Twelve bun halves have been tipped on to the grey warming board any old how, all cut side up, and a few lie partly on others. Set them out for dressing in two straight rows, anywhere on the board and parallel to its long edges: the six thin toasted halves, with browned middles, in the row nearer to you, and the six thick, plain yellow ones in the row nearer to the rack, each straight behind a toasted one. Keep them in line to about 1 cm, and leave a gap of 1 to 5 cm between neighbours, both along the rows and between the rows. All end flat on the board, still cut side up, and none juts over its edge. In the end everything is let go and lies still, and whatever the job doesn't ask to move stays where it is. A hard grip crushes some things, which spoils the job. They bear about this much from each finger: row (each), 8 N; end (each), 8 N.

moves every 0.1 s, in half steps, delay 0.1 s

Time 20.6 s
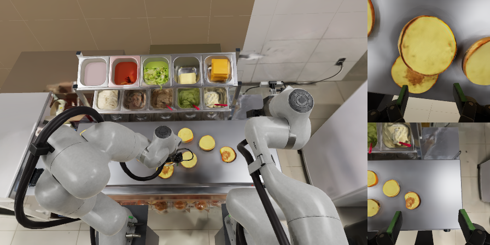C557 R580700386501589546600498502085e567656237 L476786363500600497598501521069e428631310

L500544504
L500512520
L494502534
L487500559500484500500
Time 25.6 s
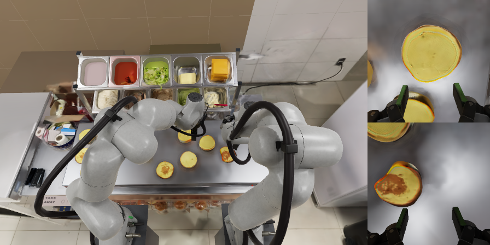C557 R571781394501600500552500585069e569631315 L510788413500600499506501600069e452652339

L503552504
L505536505
L485510504
L467502504
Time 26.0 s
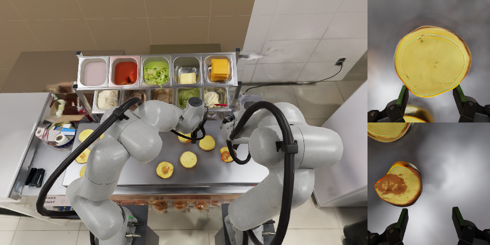C557 R571781394501600499552500585069e569631315 L510796413499600500506500600069e454655341

L435500504500498498500
L417498502
L401498502500498498500
L399500504
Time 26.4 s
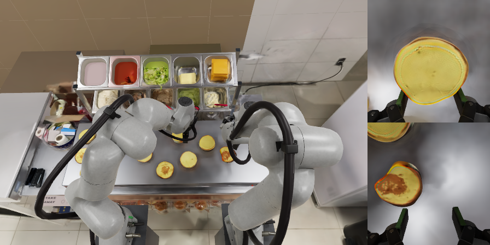C557 R571781394501600499552500585069e569631315 L496796414500600499505501600069e449652341

L399500502
L399498502500498500500
L399498502
L399498504
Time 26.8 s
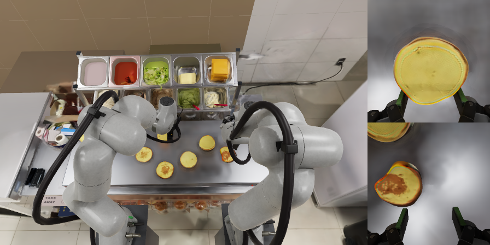C557 R571781394501600499552500585069e569631315 L474796414500600499504501600069e441648341

L409500503
L419500502
L445500501
L462500499
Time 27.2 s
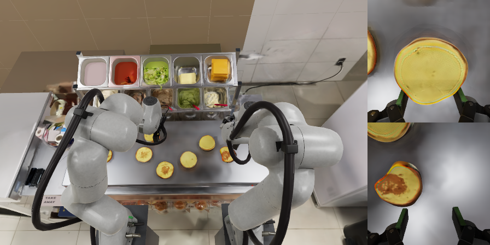C557 R571781394501600499552500585069e569631315 L455796415500600499504501600069e434645341

L484500500
hold
hold
hold
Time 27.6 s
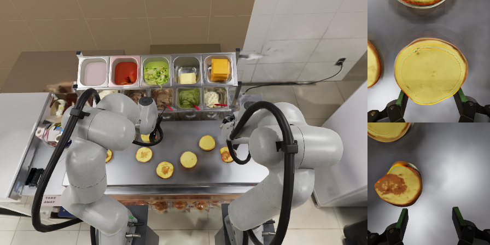C557 R571781394501600499552500585069e569631315 L452796415500600499504501600069e432644339

R492502499 L508450499
R484504500 L513402495
R472506499 L500418482500520500500
R466508500 L481478474498542500500
R464510502 L466526466498572496500
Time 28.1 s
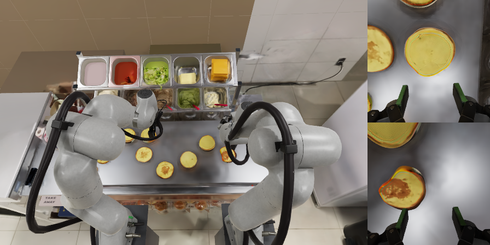C557 R567781393501600499552500586069e568631315 L453782413500600499515501599069e428637330

R464510502 L468512464499588494500
R480506502 L477496471499560494500
R478506501 L472500466498564496500
R474508501 L472506464496586498500
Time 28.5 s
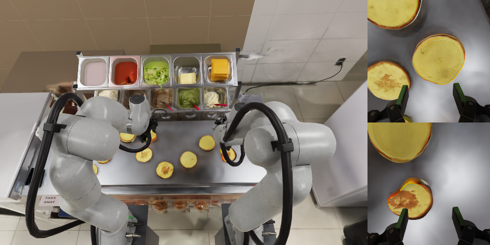C557 R561783393501600499552500586069e566632317 L447784406502600497563501578069e425636328

R476508501 L475502473498558498500
R475508503 L471498472496562498500
R473506503 L473502460496590498500
R462508501 L458504451494602499500
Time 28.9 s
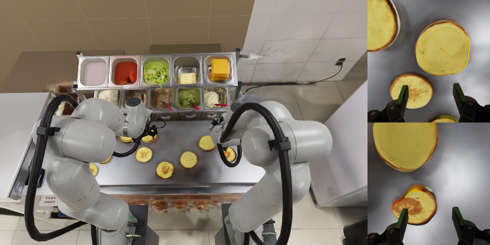C557 R556784393501600499552500586069e564632318 L442785400501600494595501532069e422635326

R462510501 L455500452494600499500
R465508504 L461500455494600501500
R464506502 L461500455494602501500
R464504502 L457498455496600503500
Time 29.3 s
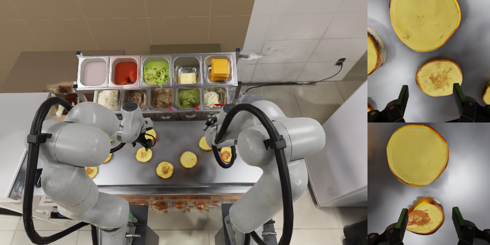C557 R548785393501600499552500586069e561632320 L434786390495599490590500456069e420633321

R464504502500498500500 L457498455498600504500
R469508502 L466504464500578504500
R478514501 L473512473500556502500
R490512501 L485508490500528502500
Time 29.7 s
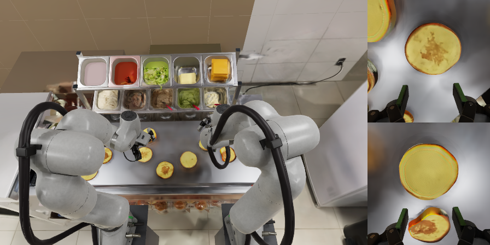C557 R542786394501600499551500586069e559633321 L427786381487599493545500411069e418631315

R496506502 L494504499
L500500504
hold
hold
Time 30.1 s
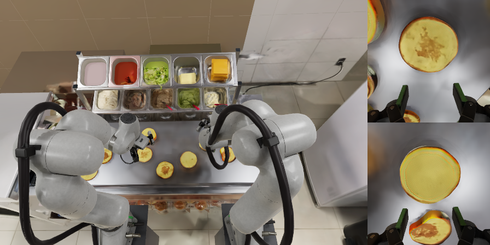C557 R541787394501600499551500586069e558634322 L425787380486599495538500408069e417631315

hold
R500524500 L502528504500504500500
R498548502 L501556506500510502500
R498552502 L501560506500506500500
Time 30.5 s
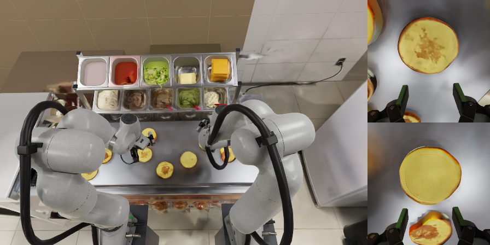C557 R541789393501600499551500586069e557634324 L426790380485599495536500407069e418632317

R498536504 L497542506
R487510510 L503510508
R474502517 L513502508
R448502532 L525500509500504500500
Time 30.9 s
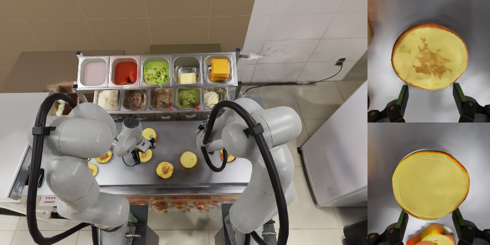C557 R539795395501600500551500586069e552638331 L426797381486599495534500406069e419635328

R435502536 L526500505500508500500
R424502545 L522500501500508500500
R422502547 L516500498500506500500
R428502546 L508500499
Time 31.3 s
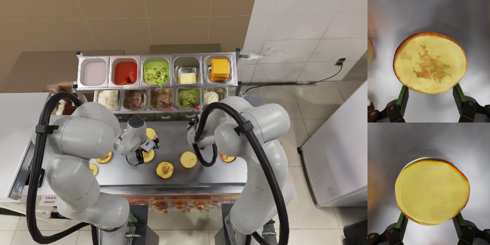C557 R525795403500600500551500586069e547641334 L431797382485599496530500405069e421636328

R439502539
R458500527
R470500518
R487500508
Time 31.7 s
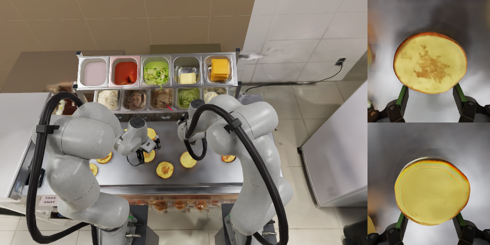C557 R514795410500600499551500586069e542645338 L432797382485599496529500404069e421636328

R498502504
hold
hold
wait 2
R509452493 L493446495
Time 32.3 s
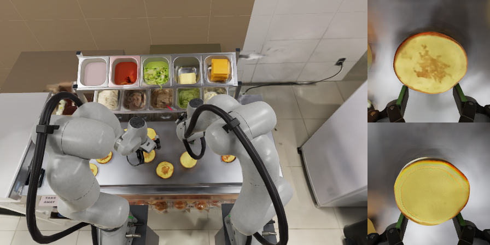C557 R513795410501600499551500586069e542644337 L432797382485599496529500404069e420635326

R516402488 L485390490
R512416471500504500500 L462406481500500498500
R503476460500506500500 L447472475500502496500
R492526447500510498500 L410528477501504490500
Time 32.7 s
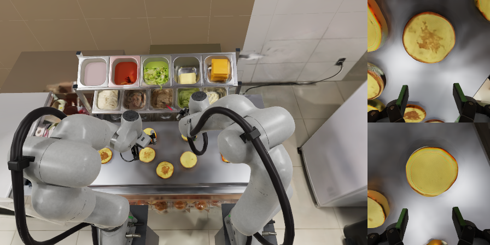C557 R515781407500600499553501585069e549637328 L426781380485599496529501404069e416630307

R491514439500514498500 L386518480503506488500
R493496429500514500500 L368500472506504487500
R495500427500514500500 L377502471504504486500
R495508429500516500500 L381506469503506488500
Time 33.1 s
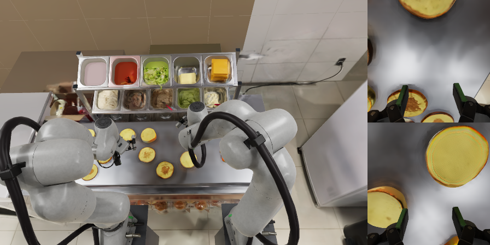C557 R513784394501600498561500579069e549636323 L402785375493600498526500403069e411630306

R492506431500516498500 L379506467503506488500
R492500431500514500500 L378504459503504488500
R495498429500514500500 L378502457504504486500
R495498429500514500500 L378498459503506488500
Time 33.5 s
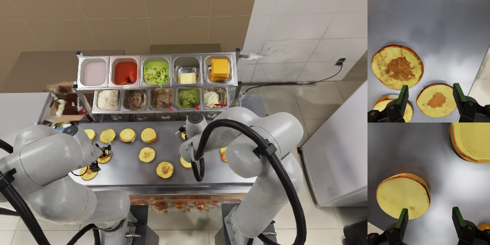C557 R512785379502600497569500572069e552633318 L376786367501600500523500403069e404630304

R493498429500514498500 L378500457503506488500
R493504445500512500500 L405506466501504490500
R497510459500508500500 L432512478501502492500
R500510482 L472510495
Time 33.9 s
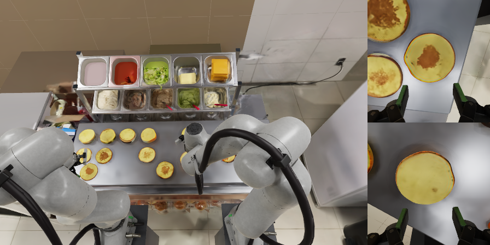C557 R511786366503600497576500565069e555631312 L354786359509600502520500402069e400631307

R497502494 L492504499
L508498503
L504498500
hold
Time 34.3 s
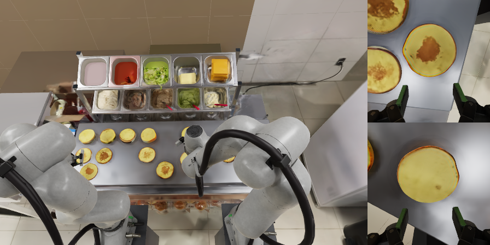C557 R511787365502600497576500565069e555631312 L351787359509600502520500402069e400632311

hold
hold
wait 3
R498524500 L500528500
R498548500 L500556500
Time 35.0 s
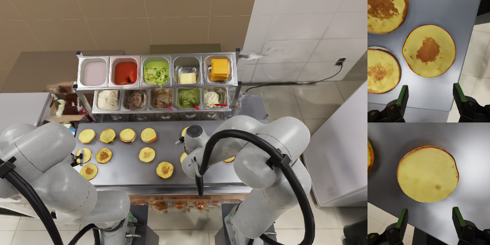C557 R511787365503600497576500564069e554632313 L351787358510599502520500402069e400632313

R496554500 L498562502
R494538501 L499544508
R489510509 L513512510504504498500
R486502514 L530504506502508498500
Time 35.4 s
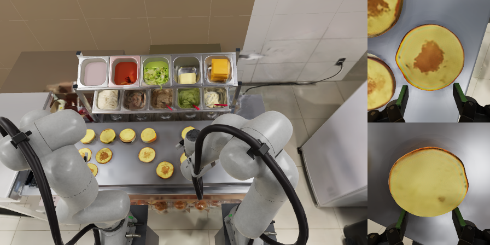C557 R510795365503600497577500564069e546635319 L352797359510600502519500402069e400636327

R479502524502502500500 L561502497500518500500
R472504529 L574500485500528502500e509484463
R463504538500504500500 L581500482500518500500e509484459
R457504543500504500500 L574498491
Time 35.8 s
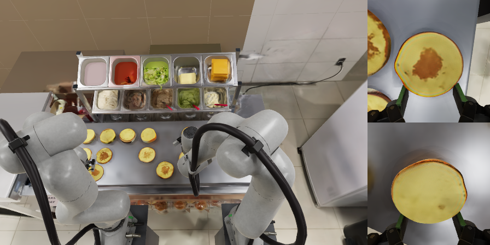C557 R506795370502600498577500563069e544636321 L365797358511599500505500400069e402635324

R452502547500506502500 L549502496499482510500
R452504547502506502500 L528504487497464524500
R452502549500506500500 L517502480494454532500
R452504549500508500500 L516506482493464521500
